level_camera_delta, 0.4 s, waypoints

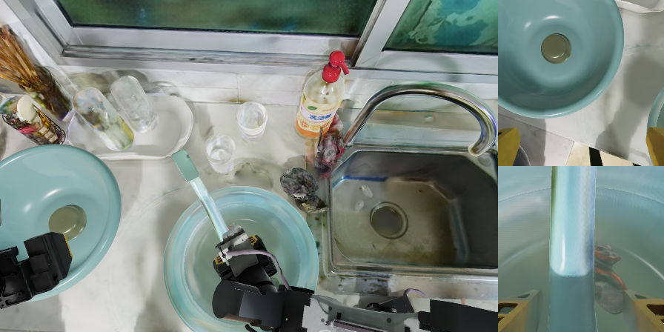R -24 706 89, -38 64 67, 86 -3 51, 53. L -306 448 43, -14 89 43, 95 0 30, 86. Camera 754, 1 93 37, 100 -1 0

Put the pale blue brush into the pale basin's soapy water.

R496397500499501502501 L500501500500499500499
